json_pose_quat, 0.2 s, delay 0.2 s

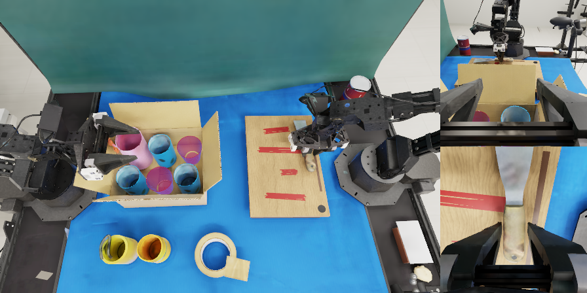R 51 -274 89, 1 4 -100, 3 -100 -4, 25. L 1 185 287, 0 -100 -2, -100 0 3, 60. Camera -283 -5 817, 45 -1 -89, -4 -100 -1
{"right": {"position": [0.051, -0.274, 0.089], "rotation": [0.018, -1.000, -0.016, -0.005], "gripper": 0.025}, "left": {"position": [0.001, 0.185, 0.287], "rotation": [0.503, 0.512, -0.497, 0.488], "gripper": 0.060}}

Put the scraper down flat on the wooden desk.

{"right": {"position": [0.049, -0.279, 0.081], "rotation": [0.005, -1.000, -0.016, 0.000], "gripper": 0.000}, "left": {"gripper": 0.061}}
